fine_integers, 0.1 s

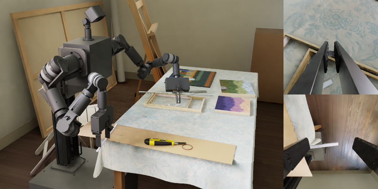R 287 -415 65, -2 1 -100, -2 -100 0, 86. L 512 237 64, 25 -58 -78, -90 -43 3, 10. Camera 951 -1677 823, -32 88 -34, 94 34 0
28690,-41464,6534,-31361,258,390,8592,51228,23699,6410,22431,-14041,7703,953

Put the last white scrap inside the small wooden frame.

28689,-41466,6528,-31361,262,396,8592,47693,29007,4192,21736,-14930,7269,0
